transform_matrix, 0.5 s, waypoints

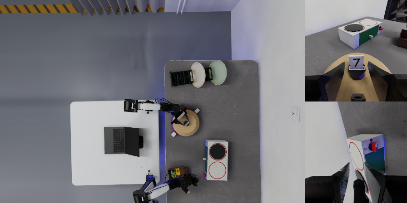R 374 -255 154, 91 -4 -42, -40 23 -89, 28. L 284 171 152, 67 -66 -35, -71 -71 -2, 47. Camera 63 333 2005, -1 0 -100, 100 -2 -1
right matrix: -0.130 -0.401 0.907 0.374 -0.973 0.226 -0.039 -0.255 -0.189 -0.888 -0.419 0.154; gripper: 0.028
left matrix: 0.235 -0.706 0.669 0.284 -0.263 -0.708 -0.655 0.171 0.936 -0.022 -0.352 0.152; gripper: 0.047

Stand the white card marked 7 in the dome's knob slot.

right matrix: -0.135 -0.410 0.902 0.374 -0.974 0.223 -0.044 -0.256 -0.183 -0.884 -0.429 0.154
left matrix: 0.233 -0.710 0.665 0.260 -0.267 -0.704 -0.658 0.193 0.935 -0.024 -0.354 0.172; gripper: 0.048
